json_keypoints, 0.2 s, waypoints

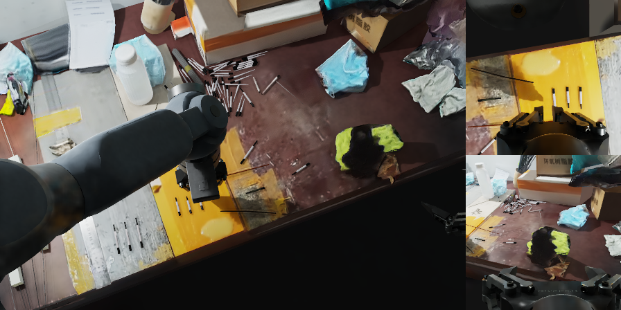R 300 -328 140, 78 23 -59, 27 -96 -2, 103. L 483 60 31, 2 -1 -100, 18 98 -1, 15. Camera 162 125 944, 38 -15 -92, -36 -93 0
{"right": {"points": [206.5, -355.2, 210.2, 283.4, -268.4, 141.3, 316.1, -387.1, 138.3]}, "left": {"points": [481.0, 61.4, 151.3, 486.0, 77.2, 31.2, 479.8, 43.1, 31.4]}}

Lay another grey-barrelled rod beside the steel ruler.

{"left": {"points": [496.0, 27.5, 158.7, 509.8, 36.5, 38.4, 494.8, 3.6, 39.7]}}
